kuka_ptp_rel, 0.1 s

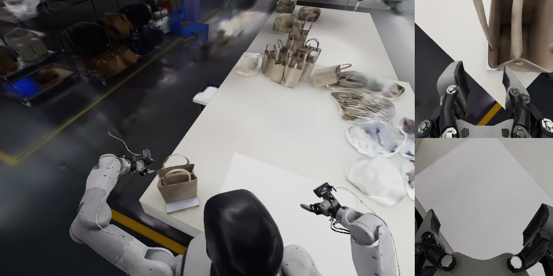R joints 6 48 24 -127 25 -31 67, 255 -440 366, 74 30 -60, 40 -91 4, 126. L joints -37 -36 68 -66 42 -57 40, 521 355 304, 33 -70 -63, -94 -26 -21, 51. Camera -87 78 1230, 66 -4 -75, -7 -100 0

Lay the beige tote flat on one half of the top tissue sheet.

L: PTP_REL {A1 1.37, A2 -1.75, A3 0.11, A4 0.08, A5 -2.53, A6 0.25, A7 -1.82}
L: GRIP(36.3)
